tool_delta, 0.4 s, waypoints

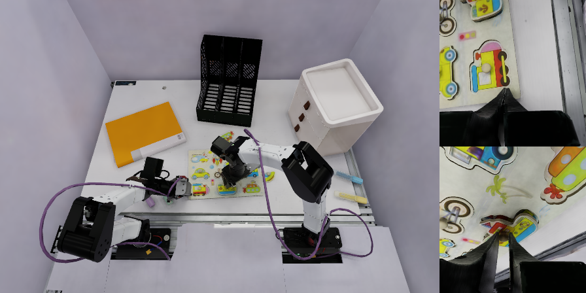R 19 931 370, 1 100 -1, 56 -1 -83, 12. L -133 932 331, 85 52 4, -4 14 -99, 0. Camera 957, -2 86 51, 100 2 0

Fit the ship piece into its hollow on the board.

R501503512496501499488 L487504498500493496500
